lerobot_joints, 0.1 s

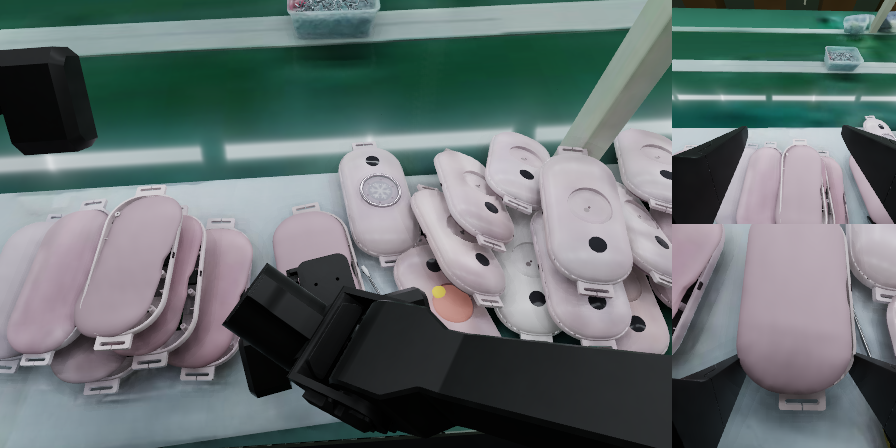R joints 56 100 52 -20 22 40, 253 13 15, 50 8 -86, 19 -98 2, 86. L joints 1 69 73 -43 1 0, 355 252 279, 78 -1 -63, 0 -100 2, 86. Camera 72 14 536, 52 -2 -85, -6 -100 -1
{"right_j1.pos": 56.1, "right_j2.pos": 99.7, "right_j3.pos": 52.2, "right_j4.pos": -20.3, "right_j5.pos": 21.8, "right_j6.pos": 40.4, "right_grip.pos": 100, "left_j1.pos": 1.0, "left_j2.pos": 69.5, "left_j3.pos": 73.2, "left_j4.pos": -42.7, "left_j5.pos": 1.1, "left_j6.pos": -0.5, "left_grip.pos": 100}

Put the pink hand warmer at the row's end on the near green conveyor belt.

{"right_j1.pos": 56.2, "right_j2.pos": 99.8, "right_j3.pos": 52.4, "right_j4.pos": -20.4, "right_j5.pos": 21.8, "right_j6.pos": 40.5, "right_grip.pos": 54, "left_j1.pos": 1.0, "left_j2.pos": 69.5, "left_j3.pos": 73.2, "left_j4.pos": -42.7, "left_j5.pos": 1.1, "left_j6.pos": -0.5, "left_grip.pos": 100}
